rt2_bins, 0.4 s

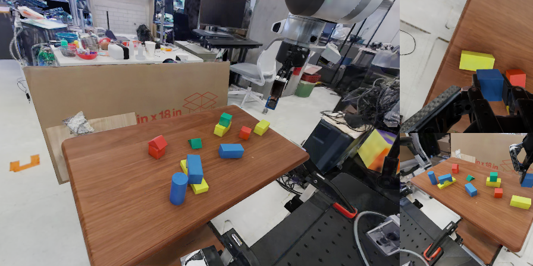R 580 -217 115, -1 0 -100, -45 89 0, 29. Camera 278 298 333, 63 -53 -57, -54 -82 17

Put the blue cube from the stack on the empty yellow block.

0 128 128 117 128 128 128 254
